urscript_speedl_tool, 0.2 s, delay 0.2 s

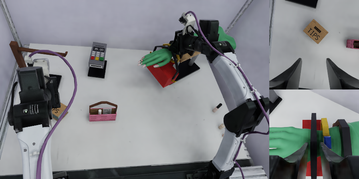R 284 574 683, -49 51 71, 83 0 56, 22. L -195 616 370, -19 65 74, 97 -1 25, 46. Camera 859, 15 80 58, 98 -18 0

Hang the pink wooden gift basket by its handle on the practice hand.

speedl(in_tool([0.000, 0.000, 0.000, 0.00, 0.00, 0.00]), a=5) # right
rq_move(177) # right
speedl(in_tool([0.000, 0.000, 0.000, 0.00, 0.00, 0.00]), a=5) # left
rq_move(122) # left
